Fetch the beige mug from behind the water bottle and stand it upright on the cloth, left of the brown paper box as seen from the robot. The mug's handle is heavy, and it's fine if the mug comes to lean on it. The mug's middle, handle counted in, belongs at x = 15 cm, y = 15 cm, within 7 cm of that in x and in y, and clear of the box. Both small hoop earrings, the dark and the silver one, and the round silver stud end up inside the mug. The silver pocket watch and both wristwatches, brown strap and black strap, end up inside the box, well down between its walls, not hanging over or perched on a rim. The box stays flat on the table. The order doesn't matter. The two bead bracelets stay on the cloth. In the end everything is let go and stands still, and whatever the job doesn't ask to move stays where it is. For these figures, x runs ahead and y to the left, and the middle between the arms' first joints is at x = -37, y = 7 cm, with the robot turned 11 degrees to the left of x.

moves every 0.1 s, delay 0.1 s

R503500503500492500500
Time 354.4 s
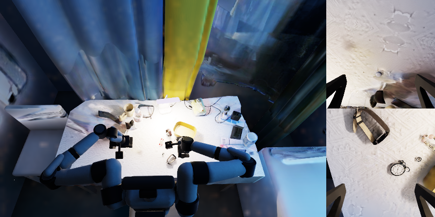C556 R531790355500600497499503600089e587701304 L438778358498600501400498495089e380713297

R507499507500484500500 L499499502
R513499509500482499500 L499499502
R514498511501483498500
R512498509501482499500e497485495
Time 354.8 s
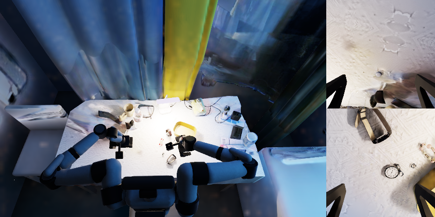C556 R532790357499600497476502597089e587699303 L438778358498600501400498495089e380713297

R512498508501482499500e497486496
R512496513502482499461
R510497515502482499461
R511501511501482499476
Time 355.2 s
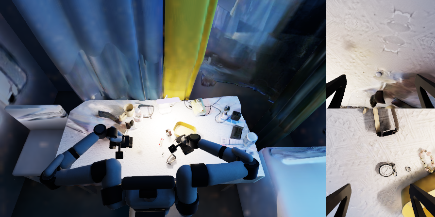C556 R534791359499600497450502587065e587695301 L438778358498600501400498495089e380713297

R511503510501482499500
R508505508501481499500
R508507508501482499500
R504508507501481500500
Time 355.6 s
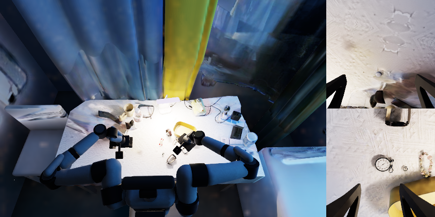C556 R538793362501600497429502570049e587696302 L438778358498600501400498495089e380713297

R502508507501481500500
R502509506501482500500
R502509506501481501500
R502508506502481501500
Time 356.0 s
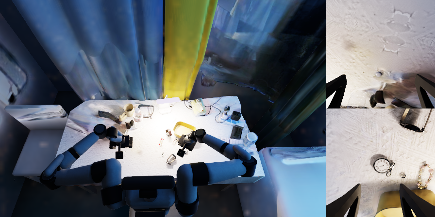C556 R539797362501600497412502548049e586698305 L438778358498600501400498495089e380713297

R502508506502482500500
R500509505501481500500
R500509505501481500500
R500509505501481501500
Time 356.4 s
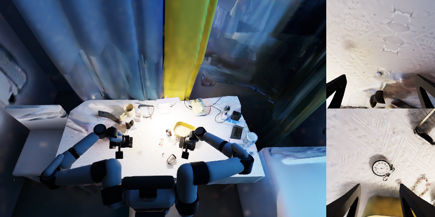C556 R540801363501600498402501522049e585702308 L438778358498600501400498495089e380713297

R500509504501481501500
R500505504501489500500
R499504503501491500500
R500504504501489500500
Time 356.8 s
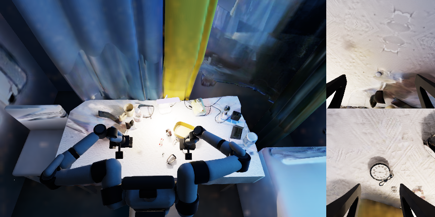C556 R540804363501600498400501500049e584705311 L438778358498600501400498495089e380713297

R501505505501489500500
R500502504501494501500
R499502504501494501500
R501503504501491500500
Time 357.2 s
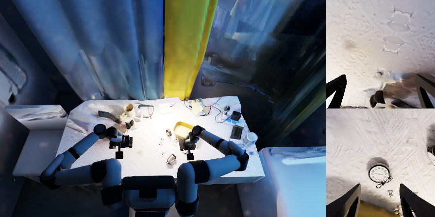C556 R540806363500600498401500487049e584707313 L438778358498600501400498495089e380713297

R500504504501490500500
R499504503501491500500
R500502504501495500500
R500500504
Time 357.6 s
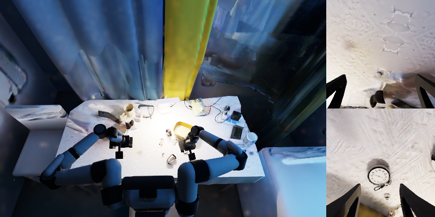C556 R540808363501600498403500475049e583709314 L438778358498600501400498495089e380713297

R501498504
R501498504
R501498504
R501498504
R501498503
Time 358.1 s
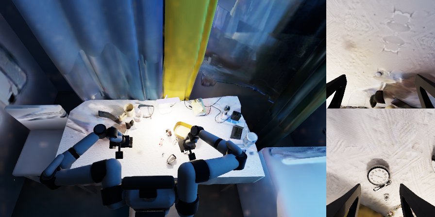C556 R540808364500600499403500474049e583709315 L438778358498600501400498495089e380713297

R501499502
hold
hold
hold
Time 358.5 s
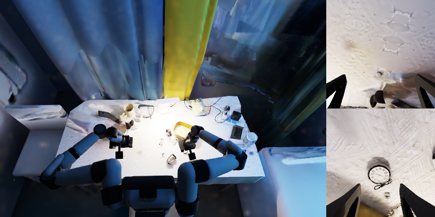C556 R540808364500600499403500474049e583709315 L438778358498600501400498495089e380713297

hold
R501506500500499500500
R501513500500497500500
R500518499499495500500
R497520497499494501500
R497515498500497501500
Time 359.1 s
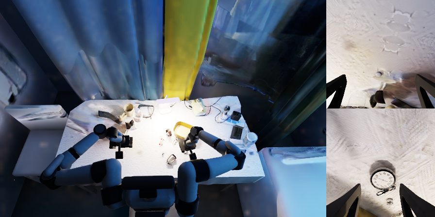C556 R541813365501600500405501470049e582712316 L438778358498600501400498495089e380713297

R497511498
R498507499
R498505500
R498502500500500501460
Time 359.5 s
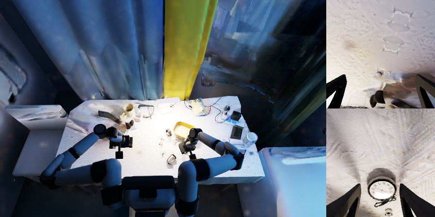C556 R541816364501600499405500468049e582715316 L438778358498600501400498495089e380713297

R498501501500500500460
R498501501500500500464
R498501500500500500464
R498501500500500500464
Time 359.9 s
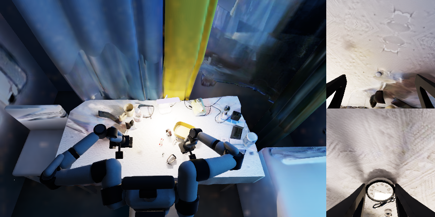C556 R541817364500600499405500468037e582715316 L438778358498600501400498495089e380713297

R498497499
R499493499
R500487499
R499481500
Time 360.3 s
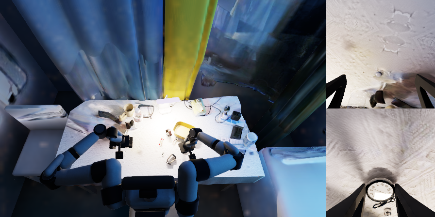C556 R540815364500600499405500468037e582714316 L438778358498600501400498495089e380713297

R502487500
R503495499
R501499497
R501500497
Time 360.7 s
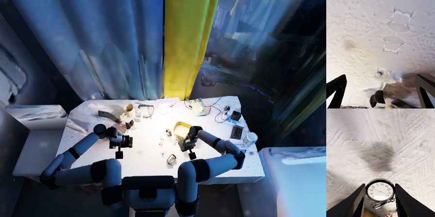C556 R540811366500600500405500468037e582712316 L438778358498600501400498495089e380713297

R501500496
R501500497
R501500497
hold
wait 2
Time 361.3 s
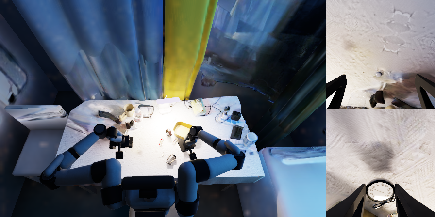C556 R540811365500600500405500468037e582711316 L438778358498600501400498495089e380713297

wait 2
R500492500
R500485501
R500478509501504500490
R502475515501508500490
R502478520501514500490
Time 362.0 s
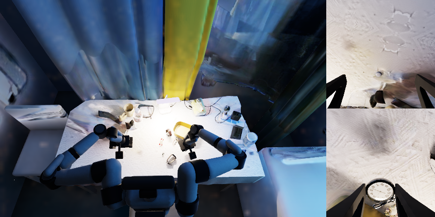C556 R539806365499600498404499471037e582709315 L438778358498600501400498495089e380713297

R504482524501518499490
R502487528502520499490
R499490529502519500490
R498494529501519500490
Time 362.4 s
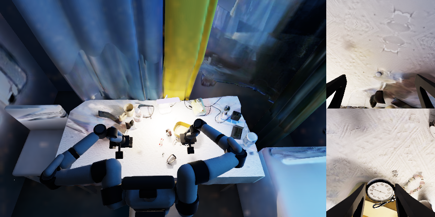C556 R541800372500600498400500496037e581705317 L438778358498600501400498495089e380713297

R499496530501519500490
R498497531502519500490
R497497530502519500490
R498498529501519500490
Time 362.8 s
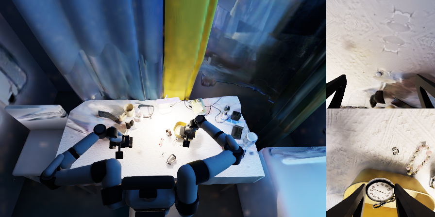C556 R541799383500600498403501523037e579706320 L438778358498600501400498495089e380713297

R498500529501520500490
R498502529501520500490
R497505527501519501490
R498509525501519501490
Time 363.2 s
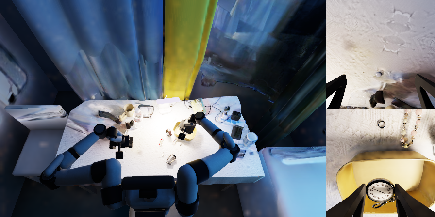C556 R541799394501600499413501549037e576709324 L438778358498600501400498495089e380713297

R498512524500520500490
R497518519500515500490
R495520514500508501490
R497518510501505501490
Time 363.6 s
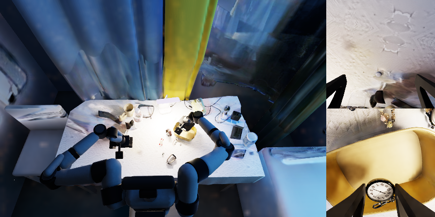C556 R541804401501600498426502567037e572714328 L438778358498600501400498495089e380713297

R499515508501503500490
R499511507
R498509506
R498508504
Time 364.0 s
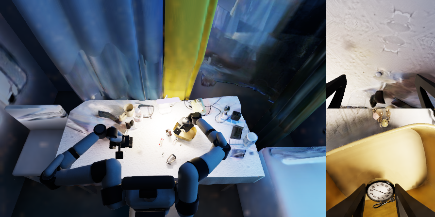C556 R541810403501600498429502570037e570718330 L438778358498600501400498495089e380713297

R499507504
R500506505
R499505505
R499505505
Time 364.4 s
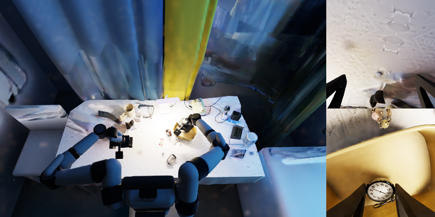C556 R541813402501600497429502570037e569720330 L438778358498600501400498495089e380713297

R498505505
R499503504
R499501504
R499500505
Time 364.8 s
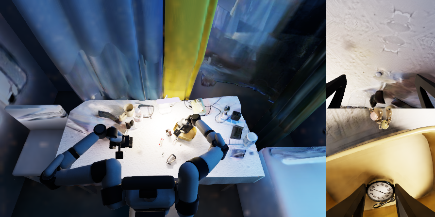C556 R541815402500600497429502570037e569721331 L438778358498600501400498495089e380713297

R499500505
R499499505
R499499504
R500499503
hold
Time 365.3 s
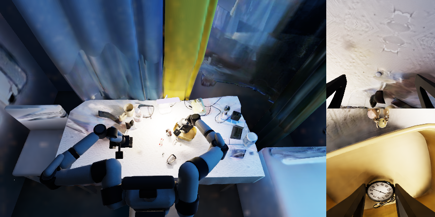C556 R541815403500600498429501570037e568721331 L438778358498600501400498495089e380713297

hold
hold
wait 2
R500500500500500500514
R500500500500500500509
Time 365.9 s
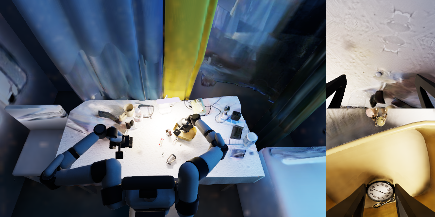C556 R541815404500600499429501570037e568721331 L438778358498600501400498495089e380713297

R500500500500500500508
hold
hold
hold
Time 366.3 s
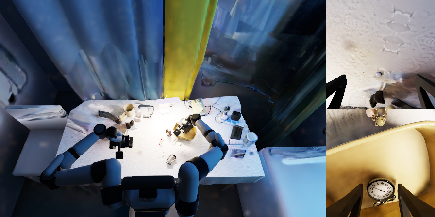C556 R541815404500600499429501570044e569721331 L438778358498600501400498495089e380713297

R500493499
R500486499
R497477494500497500500
R499472491500495499500
R498476484499489499500
R497480480499483499500
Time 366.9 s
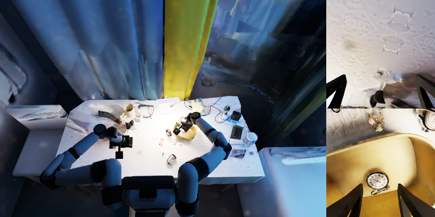C556 R538806402499600501424499565044e571716329 L438778358498600501400498495089e380713297

R495487476499481499500
R495491476500481499500
R494494475500481500500
R493497474499481500500
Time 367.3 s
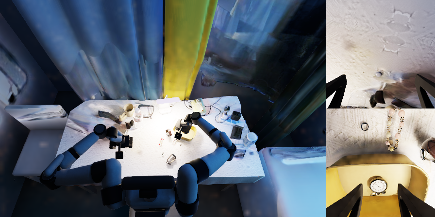C556 R535801393499600500409499543044e574711326 L438778358498600501400498495089e380713297

R493499474500481499500
R492500474500481499500
R492500473500480499480
R493499474500481500480
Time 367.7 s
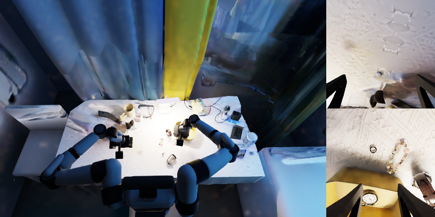C556 R531801383500600500401500516040e576709323 L438778358498600501400498495089e380713297

R492499474499481500490
R493500474499481499500
R492500474500480499500
R491501473500480500500
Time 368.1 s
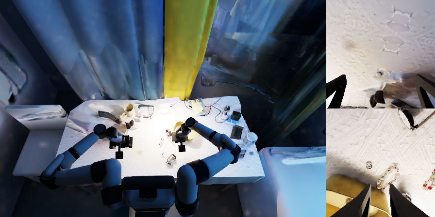C556 R527800374500600500401500488024e577708322 L438778358498600501400498495089e380713297

R492501473500481500500
R492502473499481500500
R496502482499489499500
R496504484499491499500
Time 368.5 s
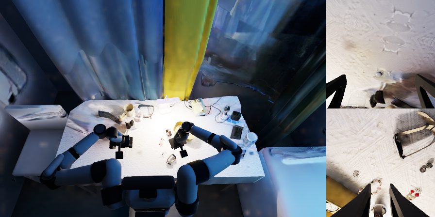C556 R524800365500600500407500462024e578707320 L438778358498600501400498495089e380713297

R496504483499489500500
R494505481499488500500
R498504487499493500500
R499505489499494500500
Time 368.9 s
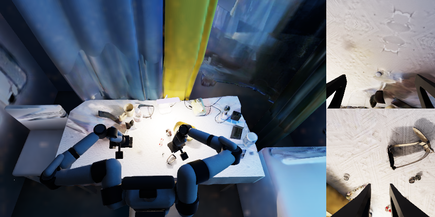C556 R522801360500600501413500450024e578708320 L438778358498600501400498495089e380713297

R500506491499494500500
R499507490499494500500
R498506492499495500500
R497504492499495500500
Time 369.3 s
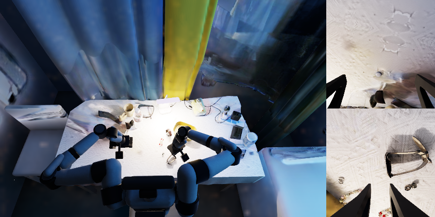C556 R522803358500600500417500444024e579710320 L438778358498600501400498495089e380713297

R498504493499495500500
R497505492499495500500
R497505493499496500500
R497503494
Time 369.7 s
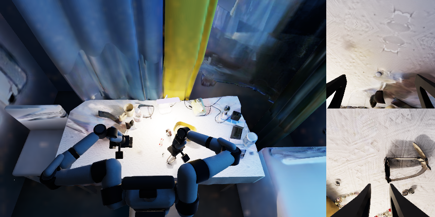C556 R522805356501600500421501439024e579711320 L438778358498600501400498495089e380713297

R498501495
R498501495
R499501496
R499501496
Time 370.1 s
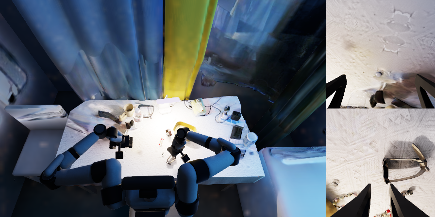C556 R521805356501600500421500438024e579711320 L438778358498600501400498495089e380713297

R499500497
R499500498
hold
hold
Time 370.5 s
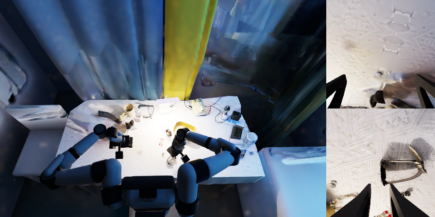C556 R521805355500600499422500438024e578712320 L438778358498600501400498495089e380713297

hold
R499506498500498500500
R498513497500495500500
R497518496500496500500
R498519497
R500515500
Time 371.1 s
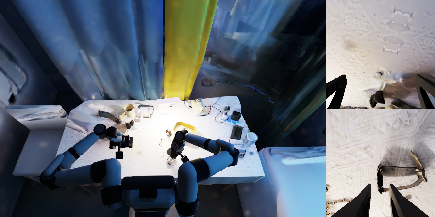C556 R520810354501600500425500434024e578715321 L438778358498600501400498495089e380713297

R501511501
R499507501
R499505501
R500503501500501501477
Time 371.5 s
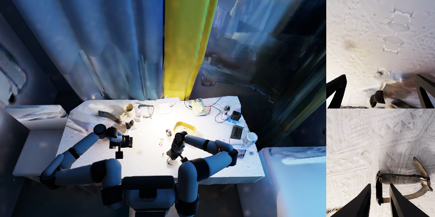C556 R520813353501600499425500434024e578718321 L438778358498600501400498495089e380713297

R500502502500501501477
R501501502500501500490
R501501502500501500495
R501501502
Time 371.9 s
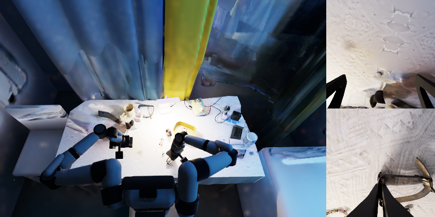C556 R520814353500600499425500434005e577718321 L438778358498600501400498495089e380713297

R501501501
R501497501
R501493501
R500486500
R500481500
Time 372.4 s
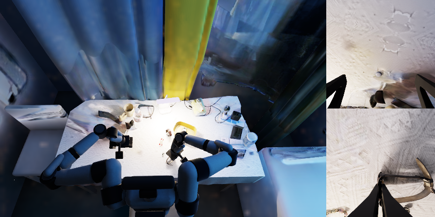C556 R520813353500600498425499434004e577717321 L438778358498600501400498495089e380713297

R501486501
R501494500
R501498499
R500498499
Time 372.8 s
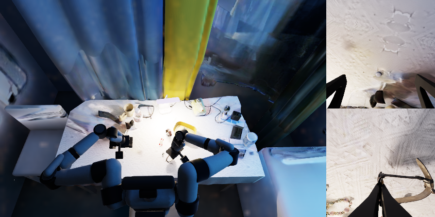C556 R520809355500600500424500435003e578715321 L438778358498600501400498495089e380713297

R500498498
R500499498
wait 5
R501492500
R501485501
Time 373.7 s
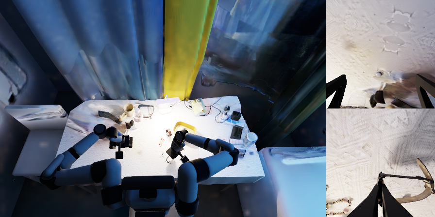C556 R520809354500600499425499434005e578714321 L438778358498600501400498495089e380713297

R506476509
R510472515501502500496
R514475523501504500496
R517480528502505500496
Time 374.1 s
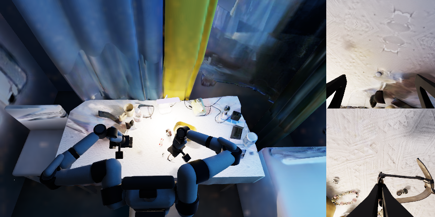C556 R522800356501600498424499435005e579709320 L438778358498600501400498495089e380713297

R521489530501506500496
R522493529500505501496
R523497532501505500496
R521500529500505500496
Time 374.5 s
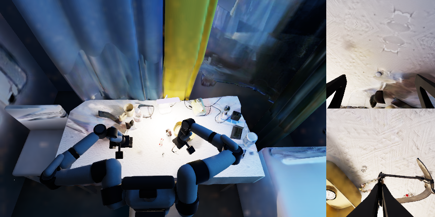C556 R531795368500600499419500441005e579707321 L438778358498600501400498495089e380713297

R519502528500504500496
R518501530501504501496e492502510
R519501530500505501496e490500511
R520499532501505500496
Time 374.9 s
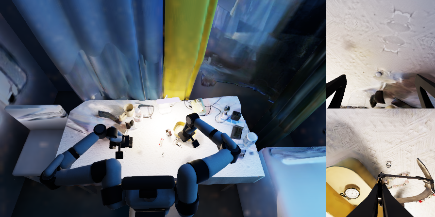C556 R540796378500600498415499447005e577709323 L438778358498600501400498495089e380713297

R517497533502504500496
R516499531501504501496
R517508527500504501496
R516514525500504501496e479504518
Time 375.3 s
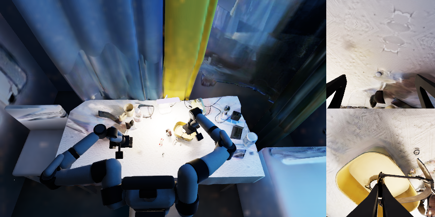C556 R549796391501600500412501453005e573711328 L438778358498600501400498495089e380713297

R509520519500503501496e478503517
R504519515
R499515513501500500496
R498512508
